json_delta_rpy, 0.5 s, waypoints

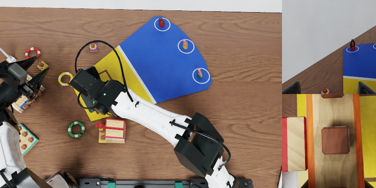R 307 170 112, 39 27 -88, 52 -85 -3, 31. L 331 310 279, 78 -62 -6, -62 -76 -21, 46. Camera 15 40 893, 36 -3 -93, 0 -100 3

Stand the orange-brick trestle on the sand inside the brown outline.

{"right": {"position": {"x": 9.1, "y": 6.7, "z": 10.8}, "rotation": {"roll": 0.8, "pitch": -2.5, "yaw": -0.7}, "grip": 0.00}, "left": {"position": {"x": 0.1, "y": 1.1, "z": -0.1}, "rotation": {"roll": -0.2, "pitch": 0.1, "yaw": -0.2}, "grip": 0.47}}
